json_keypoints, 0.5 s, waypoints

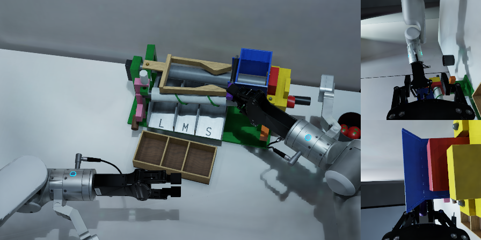R 651 -35 188, 54 84 -11, -2 -12 -99, 13. L 452 54 176, 14 -99 0, 1 0 -100, 52. Camera 103 -15 1043, 48 8 -87, 15 -99 0
{"right": {"points": [586.2, -135.2, 201.4, 650.9, -32.9, 204.3, 650.3, -36.8, 171.9]}, "left": {"points": [434.2, 173.1, 175.7, 451.7, 54.3, 140.4, 451.3, 54.5, 211.9]}}

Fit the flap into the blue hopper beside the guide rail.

{"right": {"points": [585.3, -134.3, 199.6, 650.1, -32.9, 195.8, 649.7, -35.3, 175.9]}, "left": {"points": [434.4, 173.1, 175.6, 451.7, 54.2, 140.3, 451.1, 54.4, 212.1]}}
